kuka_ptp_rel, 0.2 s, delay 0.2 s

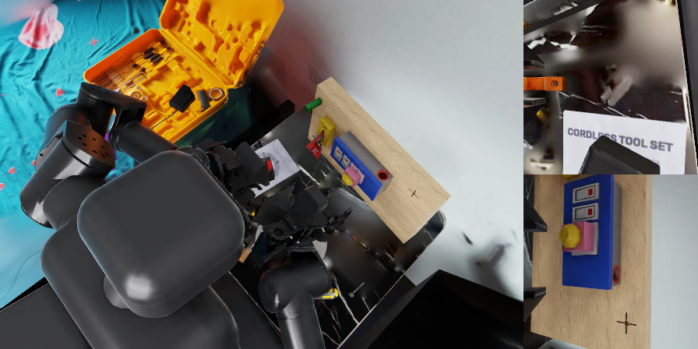R joints -9 -22 55 -125 -44 27 -77, 424 -23 161, 93 -7 -36, -8 -100 0, 53. L joints -27 54 -71 -139 153 -70 71, 274 151 28, -2 -17 -98, 99 -12 0, 28. Camera 33 -205 1086, 30 34 -89, 75 -66 0

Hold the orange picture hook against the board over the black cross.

R: PTP_REL {A1 2.95, A2 -3.24, A3 -3.40, A4 -3.37, A5 -5.07, A6 1.89, A7 -0.05}
R: GRIP(53.1)
L: PTP_REL {A1 0.29, A2 -0.12, A3 0.04, A4 0.54, A5 0.21, A6 0.38, A7 -0.60}
L: GRIP(27.9)
